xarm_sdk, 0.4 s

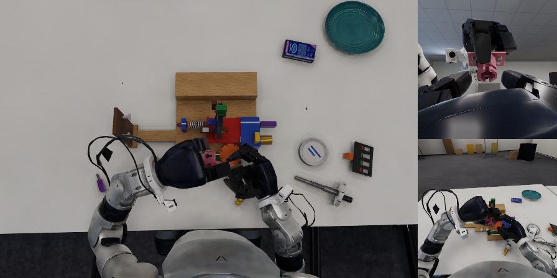R 227 -18 186, 4 83 56, 100 -4 -2, 36, tips -20 58 120, -21 108 120, -53 46 56. L 225 11 206, 15 -58 -80, -2 -81 58, 26, tips 7 67 124, 13 108 122, 51 52 62. Camera 147 23 832, 22 1 -98, 3 -100 0
right.set_servo_cartesian([227.3, -18.1, 186.4, -1.8, -56.1, -90.7])
right.set_gripper_position(329)
right.move_thumb(-20.3, 57.6, 119.9)
right.move_index(-21.2, 108.5, 119.6)
right.move_middle(-52.6, 46.4, 55.8)
left.set_servo_cartesian([225.1, 11.5, 205.7, 144.1, -7.6, 4.4])
left.set_gripper_position(231)
left.move_thumb(7.5, 66.6, 123.6)
left.move_index(12.9, 107.8, 121.8)
left.move_middle(50.8, 52.1, 61.7)

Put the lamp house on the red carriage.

right.set_servo_cartesian([228.8, -9.5, 193.8, -0.9, -56.6, -91.2])
right.set_gripper_position(393)
right.move_thumb(-20.2, 58.3, 119.8)
right.move_index(-20.9, 107.7, 119.5)
left.set_gripper_position(100)
left.move_index(13.0, 108.1, 121.9)
